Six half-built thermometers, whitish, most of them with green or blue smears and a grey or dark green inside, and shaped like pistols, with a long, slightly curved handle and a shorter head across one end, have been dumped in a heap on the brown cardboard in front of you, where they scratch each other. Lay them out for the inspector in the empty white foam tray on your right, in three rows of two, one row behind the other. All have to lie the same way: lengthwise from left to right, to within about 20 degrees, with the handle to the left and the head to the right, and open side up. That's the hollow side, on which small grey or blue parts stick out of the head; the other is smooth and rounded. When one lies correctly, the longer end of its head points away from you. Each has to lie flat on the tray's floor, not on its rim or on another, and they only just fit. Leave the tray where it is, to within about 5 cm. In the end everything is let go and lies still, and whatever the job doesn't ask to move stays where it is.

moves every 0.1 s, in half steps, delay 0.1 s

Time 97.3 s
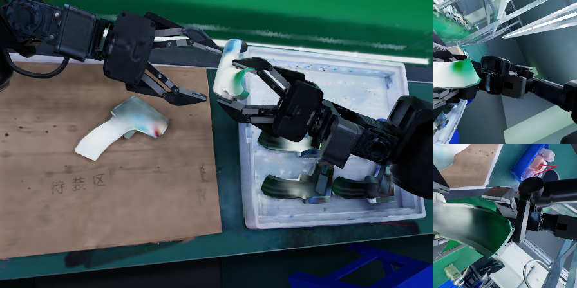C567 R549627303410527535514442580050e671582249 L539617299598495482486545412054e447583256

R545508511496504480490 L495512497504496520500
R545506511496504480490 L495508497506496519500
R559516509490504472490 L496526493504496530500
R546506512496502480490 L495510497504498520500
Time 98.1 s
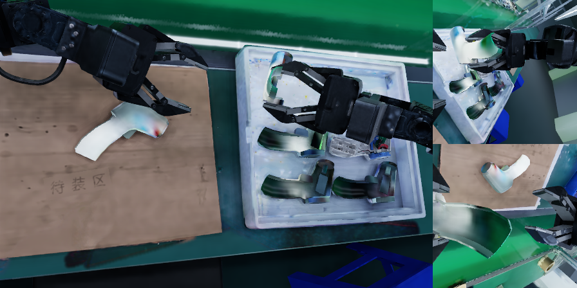C567 R570633306427559534500450587050e678569246 L537626298595531489476543413054e437571252

R559516509490504474490 L497524495507496531500
R544506513496504480490 L499510494504498520500
R544506513496504480490 L499508496504498520500
R557514508490504474490 L495526495504494530500
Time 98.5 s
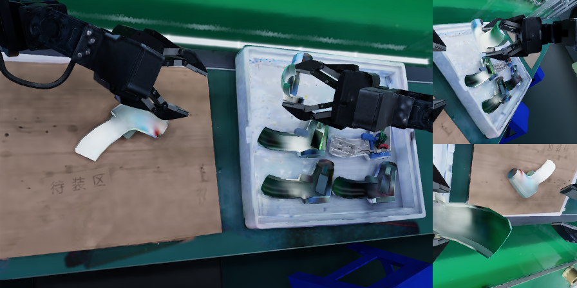C567 R580636308438572532495456589050e679565246 L537630297588546493471541414054e435566250

R544508513496504480490 L501510494504498520500
R542506513496502480490 L500510492504498520505e497474507
R559514509490504474490 L495524495506496529505
R541506511494504481490 L499512494505500521500
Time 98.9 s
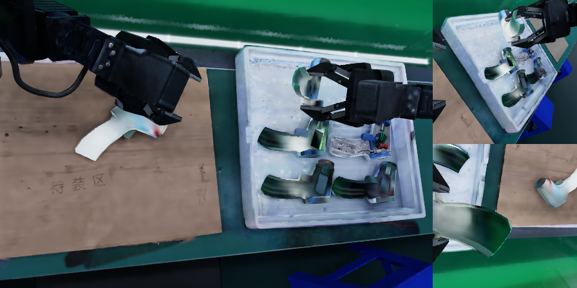C567 R593639309455585528489464593050e680564246 L535636297576564499467538414058e434562250

R541508511496502480490 L501510494504500520500
R558514512492504473490 L497524495504496530500
R541512509494504481490 L502512491504498520500
R539510510494502481490 L504510491504500520500
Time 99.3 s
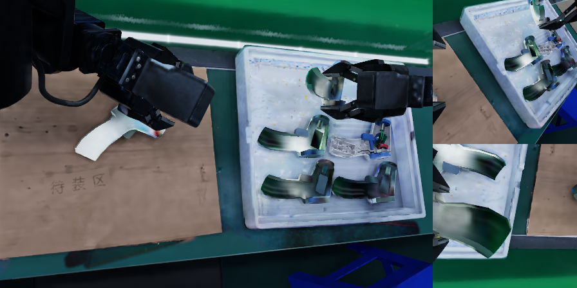C567 R601641311468591525487470594050e679564248 L535639296566575502463535414059e435559253

R559516509490504474490 L495524495504496530500
R541512511494504481490e493516506 L505512493504500520500
R541512509494504481490e492520508 L503512493504500520500
R557520506488504474490 L495524495504496530500
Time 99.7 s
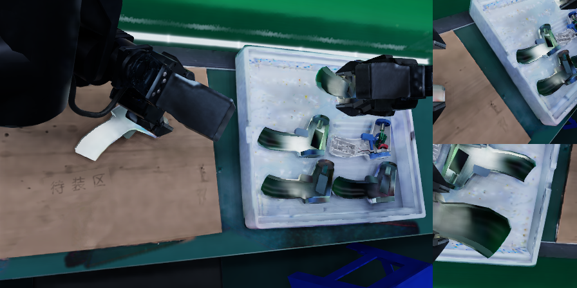C567 R611643313483596521485477596050e678566249 L534643295553584505460531413059e438557257

R542516505492504481490 L504514491504500520500
R541514509494504481490 L504512491504500520500
R559516509490504472490 L495522495504494530500
R541514507492504481490 L506514490502500520500
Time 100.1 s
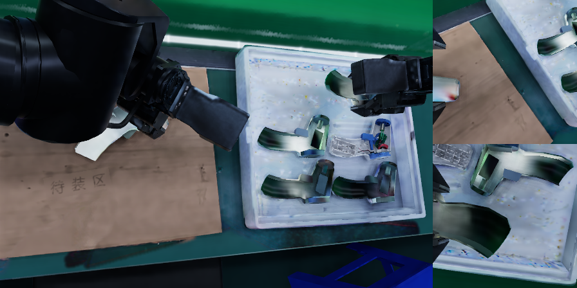C567 R622646314501599514484486598050e676568252 L532647295536593510458526413059e444556264

R537512508494502483490 L507512492504500518505
R547512508493502479490 L497516497505496521505
R545514509491504479490 L506516489502500520500
R524508505495502489490 L505510493501500512500
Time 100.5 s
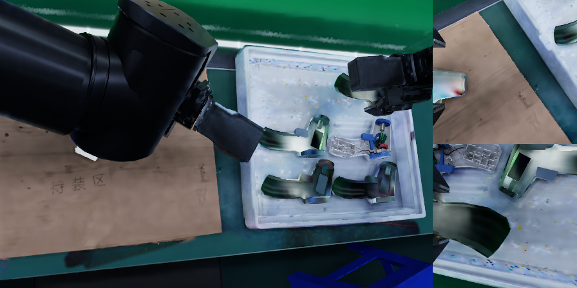C567 R631649316515598508485494599050e675569254 L532651294521597513456522413063e452557271

R518506506498502490490 L505508495500500510500
R524506505497502488490 L500508498500498510500
R521508504496502491490 L501508496502498510500
R517506502496500493490 L499508496502498508500
